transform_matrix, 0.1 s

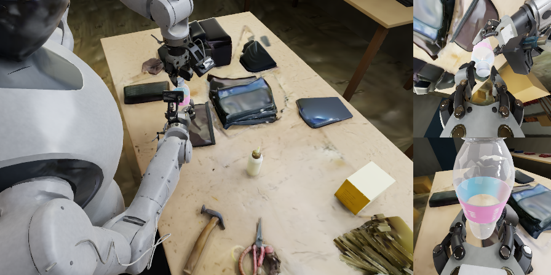R 338 310 129, 37 92 -10, 93 -37 0, 69. L 335 303 245, 0 0 -100, -85 -53 0, 31. Camera 173 -413 831, 22 59 -78, 94 -34 0
right matrix: 0.034 0.930 0.367 0.338 0.095 -0.368 0.925 0.310 0.995 0.004 -0.101 0.129; gripper: 0.069
left matrix: 0.532 -0.847 0.002 0.335 -0.847 -0.532 -0.003 0.303 0.003 0.000 -1.000 0.245; gripper: 0.031

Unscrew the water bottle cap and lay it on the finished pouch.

right matrix: 0.033 0.930 0.367 0.338 0.096 -0.368 0.925 0.310 0.995 0.004 -0.101 0.129; gripper: 0.050
left matrix: 0.625 -0.781 0.003 0.334 -0.781 -0.625 -0.002 0.303 0.003 -0.001 -1.000 0.245; gripper: 0.016
